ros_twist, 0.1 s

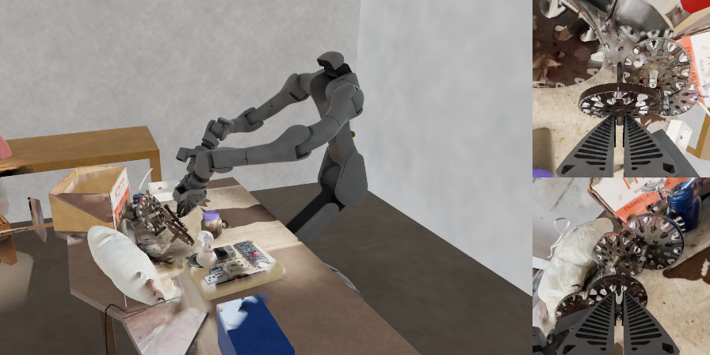R 516 -33 128, 60 31 -73, -31 -76 -58, 11. L 514 18 84, 24 -53 -81, 43 -70 58, 13. Base. Camera 824 1754 868, -34 -88 -34, -93 36 0

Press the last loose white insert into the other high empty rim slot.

right_twist: {linear: {x: 0.043, y: -0.022, z: 0.033}, angular: {x: -0.01, y: -0.06, z: -0.05}}
right_gripper: {position: 0.008}
left_twist: {linear: {x: 0.000, y: 0.000, z: 0.000}, angular: {x: 0.00, y: 0.00, z: 0.00}}
left_gripper: {position: 0.000}
cmd_vel: {linear: {x: 0.000, y: 0.000}, angular: {z: 0.00}}
